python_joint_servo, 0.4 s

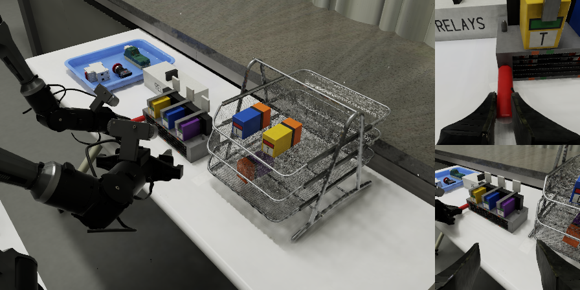R joints -16 71 -26 -80 -56 50, 304 -203 192, 73 61 -31, 64 -76 1, 53. L joints -36 121 -44 -47 -48 17, 414 137 28, 89 4 -46, 2 -100 -5, 15. Camera 4 -789 704, 49 63 -61, 79 -61 1
right.servo_j([-0.284, 1.246, -0.450, -1.389, -0.974, 0.877])
right.gripper.move(0.053)
left.servo_j([-0.630, 2.111, -0.763, -0.823, -0.836, 0.292])
left.gripper.move(0.015)

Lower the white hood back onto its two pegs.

right.gripper.move(0.054)
left.servo_j([-0.634, 2.107, -0.758, -0.828, -0.836, 0.294])
left.gripper.move(0.042)
